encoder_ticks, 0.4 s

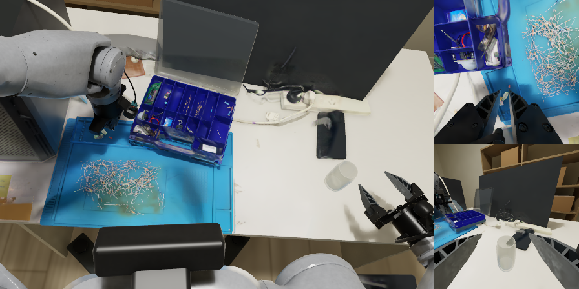R joints 52 61 -34 -87 39 -1 71, 276 -494 147, 92 37 -14, 37 -93 0, 82. L joints -22 -74 56 -78 -48 11 -48, 478 129 60, 5 -1 -100, -92 38 -5, 14. Camera 1 0 843, 47 -16 -87, -7 -99 14
2634,2745,1663,1055,2497,2037,2850,82,1803,1208,2683,1158,1499,2176,1504,14

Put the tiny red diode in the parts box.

2634,2745,1663,1055,2497,2037,2850,82,1856,1195,2695,1215,1502,2153,1490,12
